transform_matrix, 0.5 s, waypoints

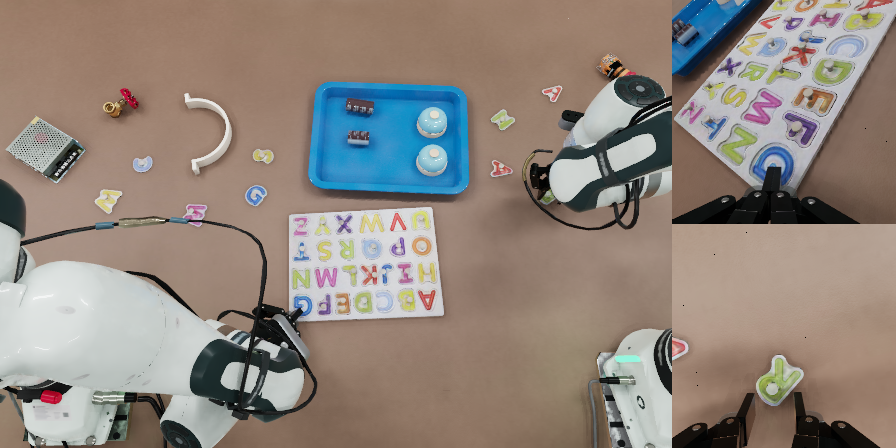R 338 -383 28, -2 1 -100, -24 -97 0, 36. L 90 132 22, 62 -36 -70, -74 -57 -36, 0. Camera -110 23 1043, 35 3 -93, 1 -100 -3
right matrix: 0.971 -0.240 -0.022 0.338 -0.240 -0.971 0.006 -0.383 -0.023 -0.001 -1.000 0.028; gripper: 0.036
left matrix: 0.265 -0.738 0.621 0.090 -0.740 -0.568 -0.359 0.132 0.618 -0.364 -0.697 0.022; gripper: 0.000

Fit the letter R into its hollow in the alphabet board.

right matrix: 0.971 -0.240 -0.005 0.346 -0.240 -0.971 0.001 -0.383 -0.005 0.000 -1.000 0.020
left matrix: 0.271 -0.739 0.617 0.088 -0.753 -0.562 -0.343 0.138 0.600 -0.372 -0.709 0.008
